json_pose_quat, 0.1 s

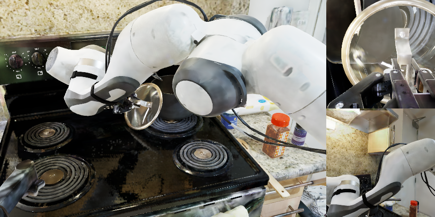R 733 95 88, 11 -76 -64, -46 53 -71, 18. Camera -101 497 574, 75 -46 -48, -52 -85 0
{"arm": {"position": [0.733, 0.095, 0.088], "rotation": [0.053, 0.241, -0.872, 0.422], "gripper": 0.018}}

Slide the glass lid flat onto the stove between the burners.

{"arm": {"position": [0.719, 0.118, 0.100], "rotation": [0.041, 0.240, -0.910, 0.334], "gripper": 0.000}}
